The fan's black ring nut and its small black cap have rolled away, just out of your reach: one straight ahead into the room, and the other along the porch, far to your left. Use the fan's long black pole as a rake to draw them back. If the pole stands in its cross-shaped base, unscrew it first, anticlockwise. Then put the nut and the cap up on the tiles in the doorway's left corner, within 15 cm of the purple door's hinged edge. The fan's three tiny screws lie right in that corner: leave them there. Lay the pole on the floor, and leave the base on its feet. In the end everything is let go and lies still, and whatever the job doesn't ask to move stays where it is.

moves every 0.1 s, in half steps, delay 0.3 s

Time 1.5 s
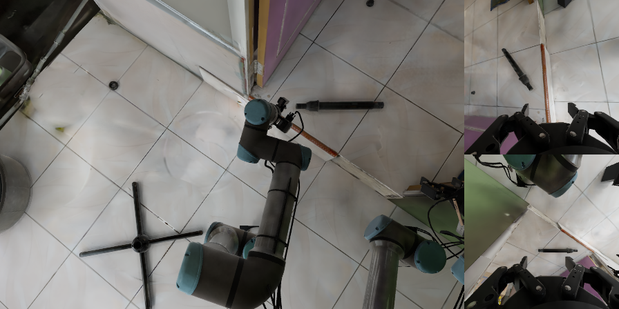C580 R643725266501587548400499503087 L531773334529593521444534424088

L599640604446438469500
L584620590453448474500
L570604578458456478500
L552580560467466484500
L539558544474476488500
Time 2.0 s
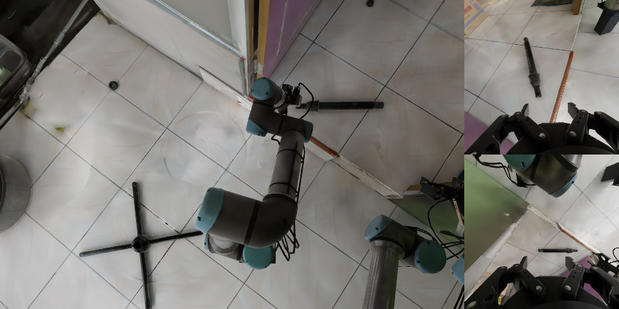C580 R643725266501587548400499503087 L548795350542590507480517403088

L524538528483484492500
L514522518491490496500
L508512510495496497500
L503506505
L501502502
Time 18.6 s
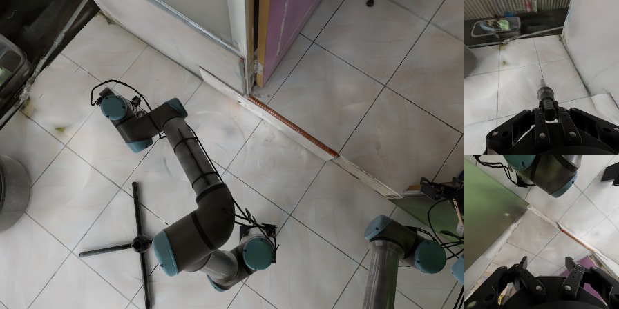C580 R643725266501587548400499503087 L379771343475593528573500568027

hold
hold
hold
hold
hold
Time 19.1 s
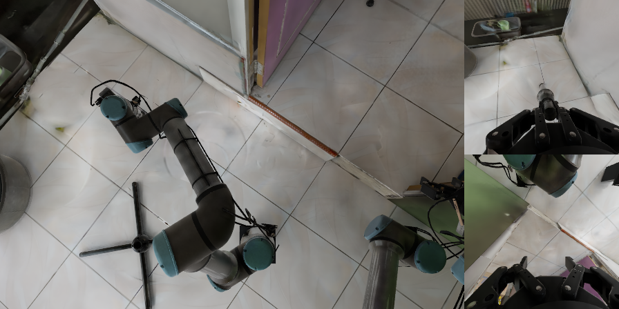C580 R643725266501587548400499503087 L379770343475593528573499568027

hold
L502486500
L502474500
L516438494496500493490
L528404486493500488490
L562374472487500476490
L593354463483500469490
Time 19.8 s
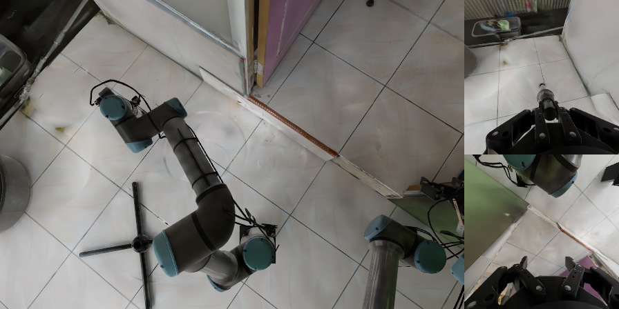C580 R643725266501587548400499503087 L379769343475593527573499568027

L630352455480500462490
L658356451481500459490
L682370453483500459490
L698384454486498462490
L711402462490498465490
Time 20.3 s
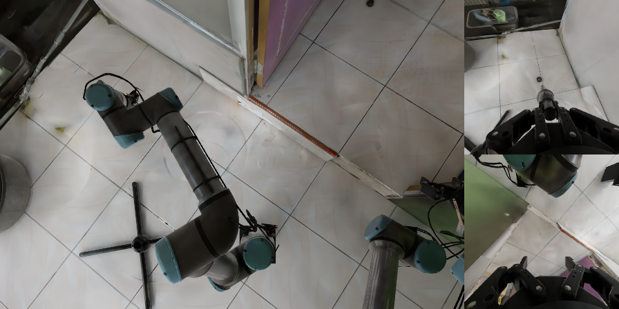C580 R643725266501587548400499503087 L386754339485596522573496568027

L717416467493498468490
L723430477499498471490
L728442482500496473490
L731454489504496476490
L734462494507496479490
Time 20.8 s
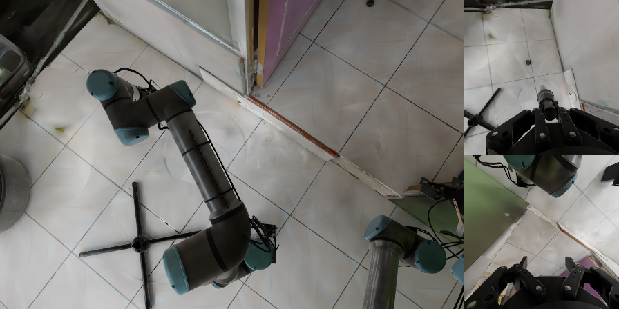C580 R643725266501587548400499503087 L418734333506599514570486570027

L734472502509496481490
L734478508512494484490
L733486514513494487490
L734492521515494487490
L732498526517494488490
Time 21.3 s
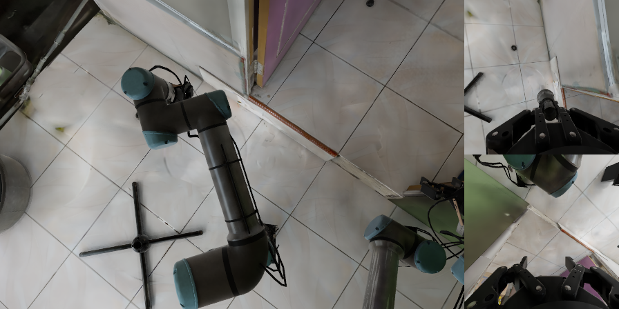C580 R643725266501587548400499503087 L452727332517597517567476570027

L733502533519494490490
L731506540521494491490
L730510546522492493490
L728514554522492493490
L726518560524492493490
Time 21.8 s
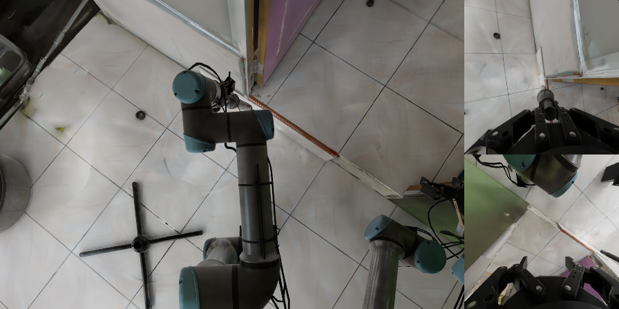C580 R643725266501587548400499503087 L487726336522594526563466570027

L724522568526492494490
L721526573526492494490
L719530581528492494490
L715534588528492494490
L711538597530492495490
